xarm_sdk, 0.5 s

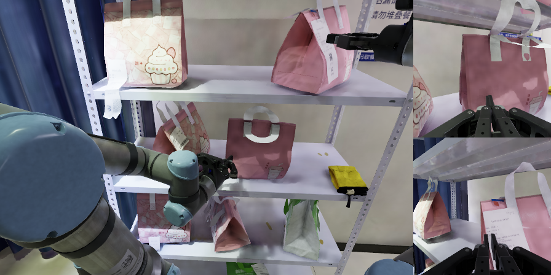R 352 -202 904, 73 69 1, 69 -73 0, 8. L 383 42 496, 92 -39 0, -39 -92 0, 0. Camera -349 10 966, 87 14 -47, 16 -99 0
right.set_servo_cartesian([352.2, -201.7, 904.1, -23.9, -89.5, -112.7])
right.set_gripper_position(80)
left.set_servo_cartesian([382.6, 41.8, 496.4, 109.2, -89.9, 47.9])
left.set_gripper_position(4)

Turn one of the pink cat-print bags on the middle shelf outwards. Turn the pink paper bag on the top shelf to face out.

right.set_servo_cartesian([336.3, -209.5, 883.8, -56.2, -89.6, -76.7])
right.set_gripper_position(0)
left.set_servo_cartesian([382.6, 41.8, 496.5, 130.2, -89.8, 27.0])
left.set_gripper_position(0)
